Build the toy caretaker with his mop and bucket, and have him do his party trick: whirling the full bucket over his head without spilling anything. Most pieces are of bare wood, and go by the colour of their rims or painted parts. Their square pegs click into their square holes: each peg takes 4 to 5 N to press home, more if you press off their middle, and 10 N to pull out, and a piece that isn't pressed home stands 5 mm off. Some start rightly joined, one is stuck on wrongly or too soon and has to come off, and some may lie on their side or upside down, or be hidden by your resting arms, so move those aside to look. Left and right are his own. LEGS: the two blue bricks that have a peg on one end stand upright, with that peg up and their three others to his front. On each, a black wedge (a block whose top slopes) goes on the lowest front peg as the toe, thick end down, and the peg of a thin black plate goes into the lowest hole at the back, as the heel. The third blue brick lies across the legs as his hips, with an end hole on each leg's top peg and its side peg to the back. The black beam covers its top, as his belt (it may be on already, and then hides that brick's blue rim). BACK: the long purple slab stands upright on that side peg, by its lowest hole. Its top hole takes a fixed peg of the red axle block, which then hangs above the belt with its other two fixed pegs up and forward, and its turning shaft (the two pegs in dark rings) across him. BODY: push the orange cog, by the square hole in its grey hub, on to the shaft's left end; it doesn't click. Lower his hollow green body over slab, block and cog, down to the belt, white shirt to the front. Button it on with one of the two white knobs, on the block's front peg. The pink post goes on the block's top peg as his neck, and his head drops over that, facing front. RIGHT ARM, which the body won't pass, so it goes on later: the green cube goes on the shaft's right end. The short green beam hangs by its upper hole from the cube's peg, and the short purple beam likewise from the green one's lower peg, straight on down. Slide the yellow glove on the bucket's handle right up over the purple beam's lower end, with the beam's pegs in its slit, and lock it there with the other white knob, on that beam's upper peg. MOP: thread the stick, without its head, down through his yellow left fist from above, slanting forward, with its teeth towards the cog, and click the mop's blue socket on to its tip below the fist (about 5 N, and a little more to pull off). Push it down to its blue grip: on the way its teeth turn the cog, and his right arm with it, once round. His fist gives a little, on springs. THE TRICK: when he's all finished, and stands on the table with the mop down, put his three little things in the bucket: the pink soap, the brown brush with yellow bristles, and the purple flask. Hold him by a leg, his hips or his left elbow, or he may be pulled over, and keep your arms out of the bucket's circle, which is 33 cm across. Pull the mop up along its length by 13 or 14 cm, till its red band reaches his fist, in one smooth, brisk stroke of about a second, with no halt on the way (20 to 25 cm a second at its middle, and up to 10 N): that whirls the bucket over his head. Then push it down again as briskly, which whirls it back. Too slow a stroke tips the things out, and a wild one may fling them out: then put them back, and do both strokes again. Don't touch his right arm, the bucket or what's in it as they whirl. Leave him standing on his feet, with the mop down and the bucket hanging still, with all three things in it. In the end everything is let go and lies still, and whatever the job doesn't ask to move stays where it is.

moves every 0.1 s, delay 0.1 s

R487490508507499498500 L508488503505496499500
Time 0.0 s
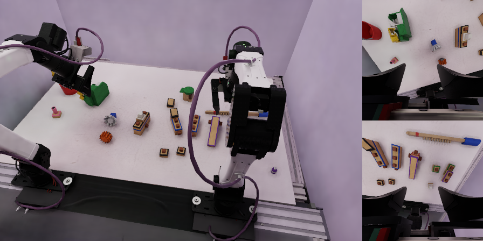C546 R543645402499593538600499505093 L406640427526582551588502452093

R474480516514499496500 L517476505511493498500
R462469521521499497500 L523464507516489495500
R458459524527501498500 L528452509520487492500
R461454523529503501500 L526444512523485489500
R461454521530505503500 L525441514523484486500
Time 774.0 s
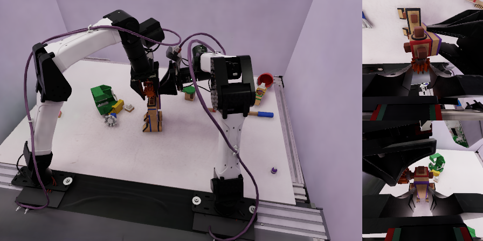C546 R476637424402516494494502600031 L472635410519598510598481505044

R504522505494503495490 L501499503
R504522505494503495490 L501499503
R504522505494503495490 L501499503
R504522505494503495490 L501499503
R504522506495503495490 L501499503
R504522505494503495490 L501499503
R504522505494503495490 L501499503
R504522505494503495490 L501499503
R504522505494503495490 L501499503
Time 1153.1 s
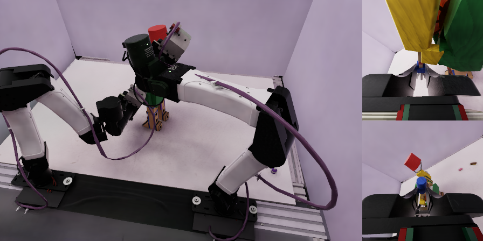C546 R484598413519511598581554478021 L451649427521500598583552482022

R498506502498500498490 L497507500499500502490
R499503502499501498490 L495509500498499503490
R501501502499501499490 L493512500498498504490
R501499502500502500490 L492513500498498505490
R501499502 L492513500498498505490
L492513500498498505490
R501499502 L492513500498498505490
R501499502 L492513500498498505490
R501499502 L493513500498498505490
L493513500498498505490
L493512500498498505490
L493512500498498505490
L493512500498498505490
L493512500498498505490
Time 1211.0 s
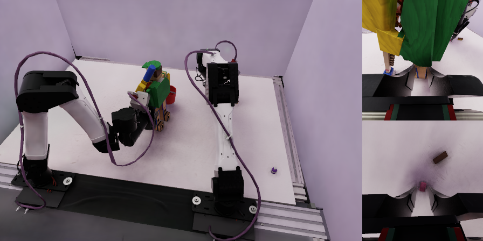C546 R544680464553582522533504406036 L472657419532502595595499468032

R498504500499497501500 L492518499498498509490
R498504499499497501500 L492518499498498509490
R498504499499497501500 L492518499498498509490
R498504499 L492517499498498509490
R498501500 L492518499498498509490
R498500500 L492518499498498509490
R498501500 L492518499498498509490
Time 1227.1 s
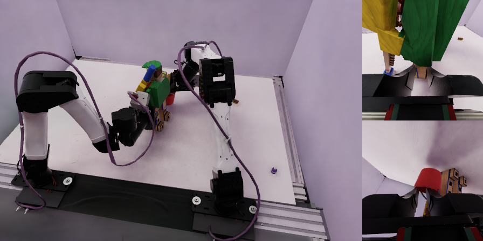C546 R486663455456588518517528405023 L472657419532502595595499468032

R503497499 L492518499498498509490
R503497499 L492518499498498509490
R504497499 L492517499498498509490
R504496499 L492518499498498509490
R504496500 L492518499498498509490
R504496500 L492518499498498509490
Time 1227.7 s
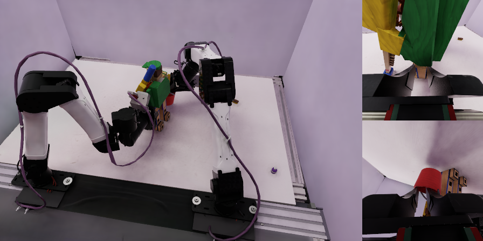C546 R486664455456588518517528405023 L472657419532502595595499468032

R504496500 L492518499498498509490
R504496500 L492518499498498509490
R503496500 L492518499498498509490
R503496500 L492518499498498509490
R503496500 L492518499498498509490
R503496500 L492518499498498509490
R503496500 L492518499498498509490
R503496500 L492518499498498509490
R503497500 L492518499498498509490
R502497499 L492518499498498509490
R501497499 L492518499498498509490
R501498499 L492518499498498509490
R500498499 L492518499498498509490
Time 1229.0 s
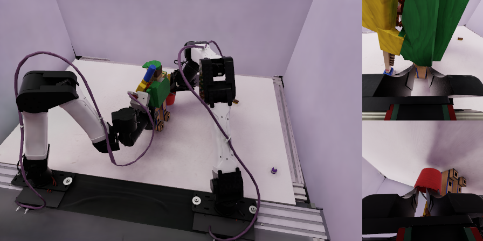C546 R486663455458589519517528406023 L472657419532502595595499468032

R500498499 L492517499498498509490
R502491498 L492518499498498509490
R505485497 L492518499498498509490
R507478495 L492518499498498509490
R508471495 L492517499498498509490
R521466497502501501500 L492518499498498509490
R534464499503503502500 L492518499498498509490
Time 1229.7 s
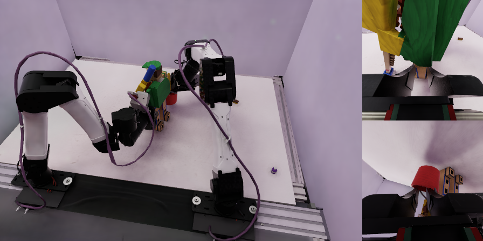C546 R488661452460590516517525405023 L472657419532502595595499468032

R535468500503504502500 L492518499498498509490
R540475501502506502513 L492518499498498509490
R540483500501508503513 L492518499498498509490
R541489498500509503510 L492518500498498509490
R545494498499511503500 L492518499498498509490
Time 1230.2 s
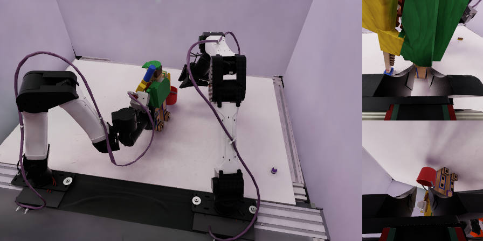C546 R502654453462590521508526404035 L472657419532502595595499468032

R546496500499513503500 L492518499498498509490
R543497503499513504500 L492518499498498509490
R542500504499514504500 L492518499498498509490
R542502506499514504500 L492517499498498509490
R540503505498514504500 L492518499498498509490
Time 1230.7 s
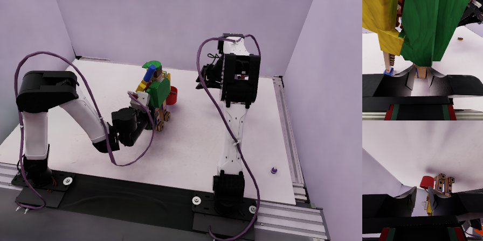C546 R521655452465591523492522403035 L472657419532502595595499468032

R541504506498515503500 L492518499498498509490
R541507507497516503500 L492518499498498509490
R539510507497515503500 L492518499498498509490
R540515507496516503500 L492518499498498509490
R542521508494516503500 L492518499498498509490
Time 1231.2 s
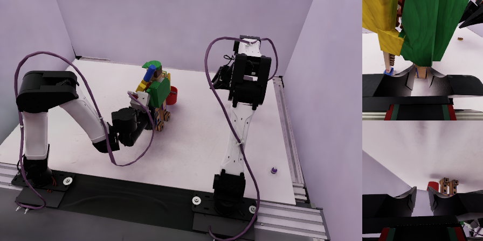C546 R538655453469591527472518406035 L472657419532502595595499468032

R540524509494515503500 L492518499498498509490
R541529510492516503500 L492518499498498509490
R541530510492516504500 L492518499498498509490
R538525510493515503500 L492518499498498509490
R534524508493514504500 L492517499498498509490
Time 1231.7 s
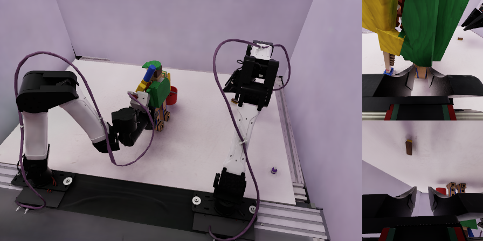C546 R553663455473593526455512412035 L472657419532502595595499468032

R529523506492512503500 L492517499498498509490
R523522505493510504500 L492518499498498509490
R519521504493509504500 L492518499498498509490
R514518502494507504500 L492518499498498509490
R512516502495506503500 L492517499498498509490
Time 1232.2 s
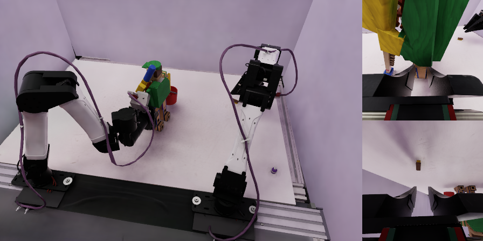C546 R562668457475594523445506417035 L472657419532502595595499468032

R511515502495506503500 L492518499498498509490
R510515502496505503500 L492518499498498509490
R511516502496505503500 L492518499498498509490
R511517501495505503500 L492518499498498509490
R511516501496505503500 L492518499498498509490
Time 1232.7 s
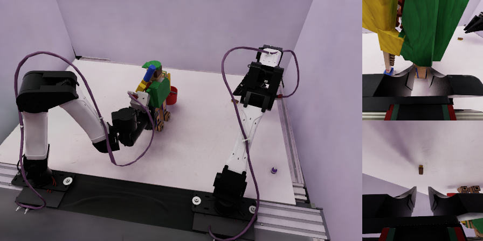C546 R565669457476594522442505419035 L472657419532502595595499468032

R508514501496504503500 L492518499498498509490
R505512500497503504500 L492518499498498509490
R503511500497502503500 L492518499498498509490
R503511501498502503500 L492517499498498509490
R503511500498502503500 L492518499498498509490
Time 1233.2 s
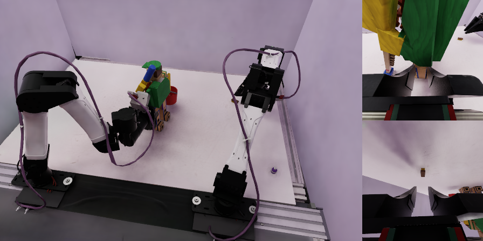C546 R566670458477595521440503420035 L472657419532502595595499468032

R503511501498502503500 L492518499498498509490
R503511501498502503500 L492518499498498509490
R502511500498502503500 L492518499498498509490
R503511501498502503500 L492518499498498509490
R503511501498502503500 L492517499498498509490
R502511500498502503500 L492518499498498509490
R503511500498502503500 L492518499498498509490
R503511500498502503500 L492518499498498509490
R502511500498501503500 L492518499498498509490
R502511500498501503500 L492518499498498509490
R502511500498502503500 L492518499498498509490
R502511500498502503500 L492518499498498509490
R502511500498501503500 L492518499498498509490
R502511499497501503500 L492517499498498509490
R502511499497501503500 L492518499498498509490
R502511500498501503500 L492518499498498509490
R502511500498501503500 L492518499498498509490
R502511500498501503500 L492518499498498509490
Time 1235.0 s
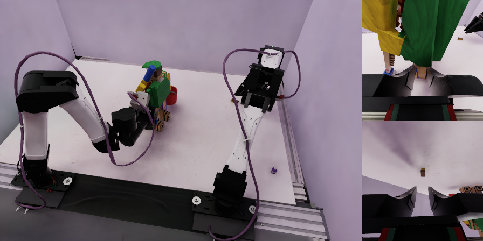C546 R566670458477595521439503420036 L472657419532502595595499468032

R502511500498501503500 L492518499498498509490
R502511500498501503500 L492518499498498509490
R501519500498501503500 L492518499498498509490
R500526500498501503500 L492518499498498509490
R499527500498501503500 L492518499498498509490
R498528501498501503500 L492518499498498509490
R499523504 L492518499498498509490
R498522505 L492518500498498509490
R497523504 L492518499498498509490
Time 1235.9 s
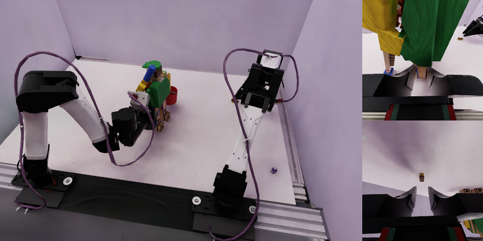C546 R566676457476595520439502421036 L472657419532502595595499468032

R497520503499500503500 L492518499498498509490
R497520503499501503494 L492518499498498509490
R496522503498501503494 L492518499498498509490
R495525503498501503495 L492518499498498509490
R495523502498500503500 L492518499498498509490
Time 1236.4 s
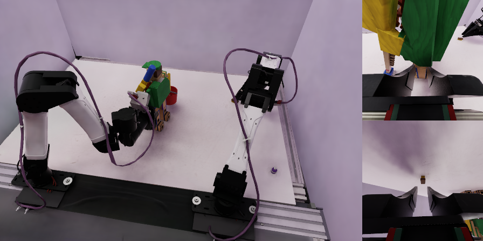C546 R567677458477595522439503421030 L472657419532502595595499468032

R495522501497500503500 L492518499498498509490
R495521501497500503500 L492518499498498509490
R494520500497500504500 L492518499498498509490
R495518501497500503500 L492518499498498509490
R494517501498500503500 L492518499498498509490
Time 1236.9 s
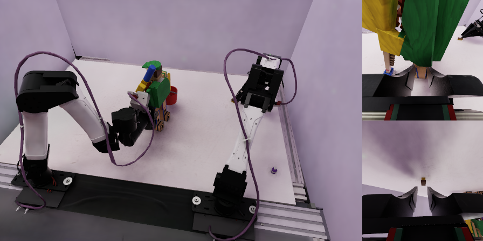C546 R567679458477595521439503421030 L472657419532502595595499468032

R495517501498500503500 L492518499498498509490
R495517501498500503500 L492518499498498509490
R494517501497500503500 L492518499498498509490
R494516500497500504500 L492518499498498509490
R494516500497500504500 L492518499498498509490
R494516500497500504500 L492518499498498509490
R494516500497500503500 L492518499498498509490
R494516500497500503500 L492517499498498509490
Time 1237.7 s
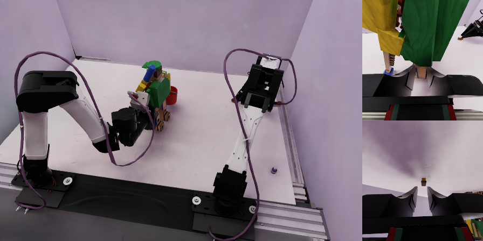C546 R567679458477595521439503421030 L472657419532502595595499468032

R495514501498500503500 L492518499498498509490
R495509501 L492518499498498509490
R495507502 L492518499498498509490
R496508501 L492518499498498509490
R496507501 L492518499498498509490
R496508501 L492518499498498509490
R496508501 L492518499498498509490
R496508501 L492518499498498509490
R496508501 L492518499498498509490
R496508501 L492518499498498509490
R496507501 L492518499498498509490
R496507501 L492518499498498509490
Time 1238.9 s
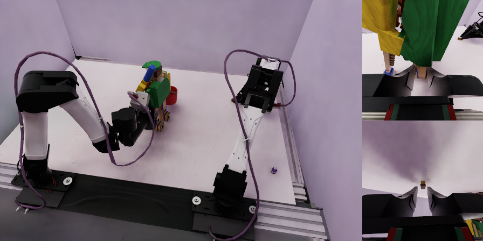C546 R566682458476595520438501421030 L472657419532502595595499468032

R496504501 L492518499498498509490
R497503501 L492518499498498509490
R497503501 L492517499498498509490
R495505503 L492517499498498509490
R493506504 L492518499498498509490
R492507505 L492518499498498509490
R493506504500500501486 L492518499498498509490
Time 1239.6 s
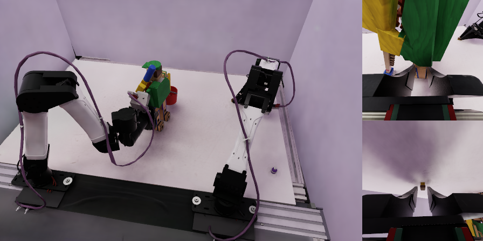C546 R566683458476595519438500421030 L472657419532502595595499468032

R496504503500500501486 L492518499498498509490
R498503502500500501490 L492518499498498509490
R499503501 L492518499498498509490
R499503501 L492518499498498509490
R499503501 L492518499498498509490
R499502501500500501490 L492517499498498509490
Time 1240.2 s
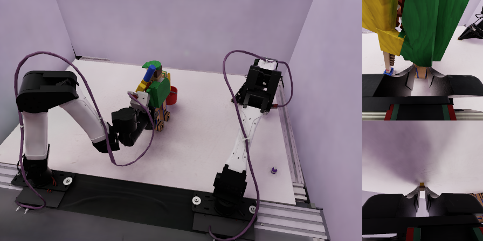C546 R565683459476595519439500421016 L472657419532502595595499468032

R499502501500500501490 L492517499498498509490
R499502501500500501493 L492518499498498509490
R499502501500500501494 L492518499498498509490
R499502501500500501494 L492518499498498509490
R499502501 L492518499498498509490
L492517499498498509490
L492518499498498509490
L492518499498498509490
L492518499498498509490
L492518499498498509490
L492518499498498509490
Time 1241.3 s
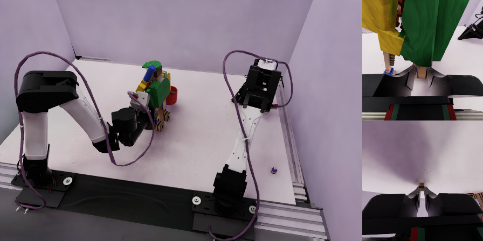C546 R564683459475595520439500421013 L472657419532502595595499468032

L492518499498498509490
L492518499498498509490
L492518499498498509490
L492518499498498509490
L492518499498498509490
R498491497502498499490 L492518499498498509490
R495481495504496498490 L492518499498498509490
R484466492508491498490 L492517499498498509490
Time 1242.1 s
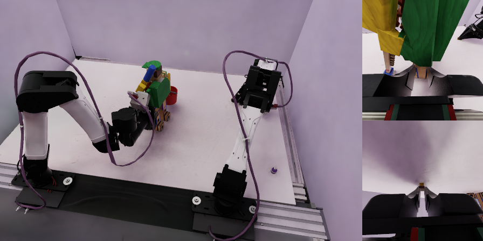C546 R564683459475595520439500421013 L472657419532502595595499468032

R474452490511487497490 L492518499498498509490
R459438489515480497490 L492518499498498509490
R450426493519476496490 L492517499498498509490
R462434498518481497490 L492518499498498509490
R464442499517482497490 L492518499498498509490
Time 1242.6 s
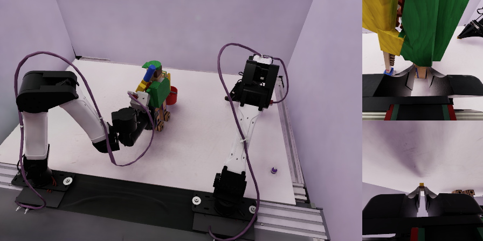C546 R553675455472594522451506413013 L472657419532502595595499468032

R467454498515483498490 L492518499498498509490
R462460494513482498490 L492518499498498509490
R457458494513481498490 L492518499498498509490
R452453495514480498490 L492518499498498509490
R451452496515480498490 L492518499498498509490
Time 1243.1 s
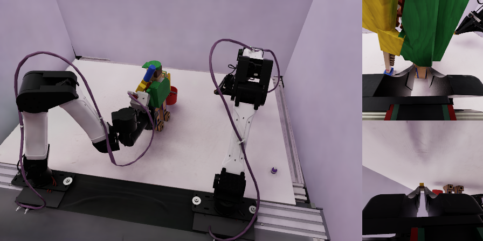C546 R538665455468591525470515406013 L472657419532502595595499468032

R466459495512485498490 L492518500498498509490
R467464494511485499490 L492518499498498509490
R465467494510485499490 L492518499498498509490
R458466494510483499490 L492518499498498509490
R463466495510486499490 L492518499498498509490
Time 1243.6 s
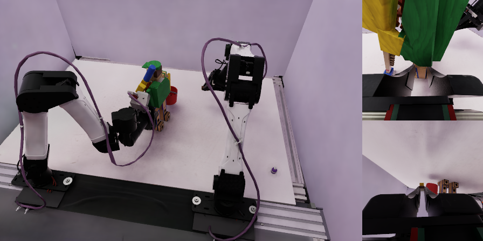C546 R524661454465590525486521403013 L472657419532502595595499468032

R460465496510485499490 L492518499498498509490
R462464499510486499490 L492518499498498509490
R458464500510485499490 L492518499498498509490
R463468500509486499490 L492518499498498509490
R466479498506487500490 L492517499498498509490
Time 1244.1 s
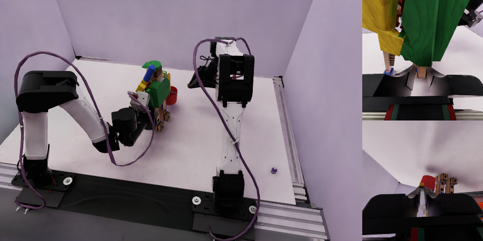C546 R508655454461589524502527404013 L472657419532502595595499468032

R473488497503489500490 L492517499498498509490
R478492498502491500490 L492518499498498509490
R479491498502492500490 L492518499498498509490
R482487498504493500490 L492518499498498509490
R485485498504494500490 L492518499498498509490
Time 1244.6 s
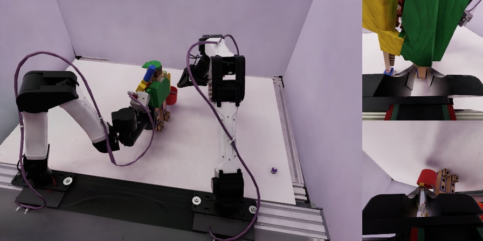C546 R498657454460589519511525404013 L472657419532502595595499468032

R489486499504494500490 L492518499498498509490
R491486500504495500490 L492518499498498509490
R490488500504495500490 L492518499498498509490
R489488498503495500490 L492518499498498509490
R489487499504495499490 L492518499498498509490
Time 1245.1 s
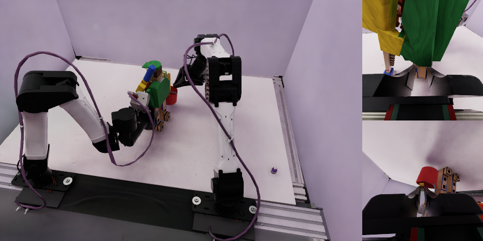C546 R495657454459590518513525404013 L472657419532502595595499468032

R492486500504495500490 L492518499498498509490
R496486499504496500490 L492518499498498509490
R499486499504497500490 L492517499498498509490
R500486499504497500490 L492517499498498509490
R500486499504497500490 L492518499498498509490
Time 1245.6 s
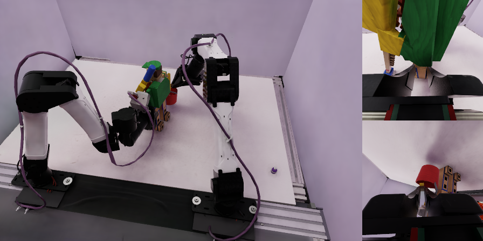C546 R493657454459590516515525404013 L472657419532502595595499468032

R500486499504497500490 L492518499498498509490
R500486500505497500490 L492518499498498509490
R500486500505497500490 L492518499498498509490
R500486500505497500490 L492518500498498509490
R500486500505497500490 L492518499498498509490
R500486500505497500490 L492518499498498509490
R500486500505497500490 L492518499498498509490
R500486500504498500490 L492517499498498509490
R500486500504499500490 L492518499498498509490
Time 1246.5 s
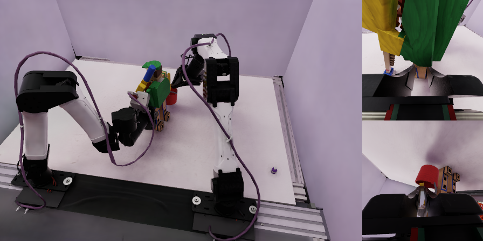C546 R493657454459590516517525405013 L472657419532502595595499468032

R500486501504499500490 L492518499498498509490
R500487501503499500490 L492518499498498509490
R500486500503500500490 L492518499498498509490
R500487500503500500490 L492518499498498509490
R500490499 L492518499498498509490
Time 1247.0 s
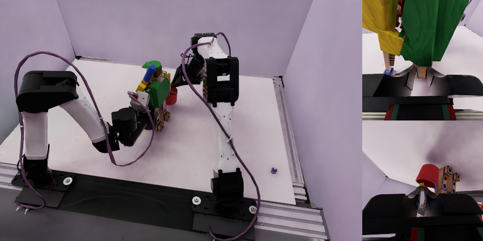C546 R493656454459590517518526405013 L472657419532502595595499468032

R500490499 L492518499498498509490
R500490499 L492518499498498509490
R500490499 L492517499498498509490
R500490499 L492518499498498509490
R500490499 L492518499498498509490
R500490499 L492518499498498509490
R494495499499501498490 L492518499498498509490
R490499500497501496490 L492518499498498509490
R489501500497501495490 L492518499498498509490
R491512500496502496490 L492518499498498509490
R497525497493503497490 L492518499498498509490
R501529498493504498490 L492518499498498509490
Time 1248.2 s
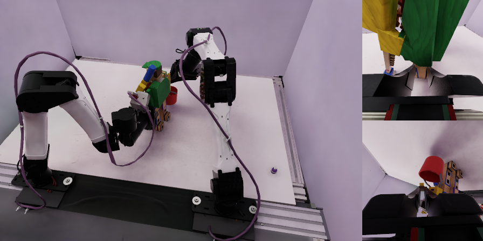C546 R488652454460590519521529407013 L472657419532502595595499468032

R502531499493504498490 L492518499498498509490
R502528501494503498490 L492518499498498509490
R500524503496503498490 L492517499498498509490
R499524503497503499490 L492518499498498509490
R499524503497503499490 L492518499498498509490
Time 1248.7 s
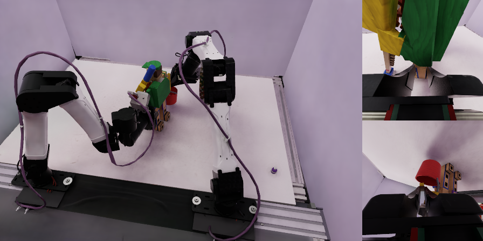C546 R489656454461591517520526406013 L472657419532502595595499468032

R499522501497503499490 L492518499498498509490
R499516502497502499490 L492517500498498509490
R500514502498502499490 L492518499498498509490
R500513501497502499490 L492518499498498509490
R500513501497502499490 L492518499498498509490
